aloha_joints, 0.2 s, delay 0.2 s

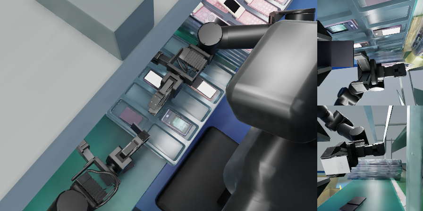R joints -12 -35 39 -93 -111 56 17, 301 31 170, 0 100 0, 0 0 -100, 57. L joints -39 69 -73 -105 111 45 -30, 273 122 155, -9 -95 -29, -13 -27 95, 41. Camera 146 206 944, 18 -24 -95, -80 -60 0
[-0.672, 1.206, -1.271, -1.834, 1.936, 0.780, -0.527, 0.39, -0.214, -0.610, 0.673, -1.631, -1.941, 0.970, 0.290, 0.54]

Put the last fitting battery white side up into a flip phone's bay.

[-0.550, 1.117, -1.288, -1.777, 2.025, 0.652, -0.722, 0.33, -0.217, -0.611, 0.673, -1.630, -1.940, 0.972, 0.293, 0.55]
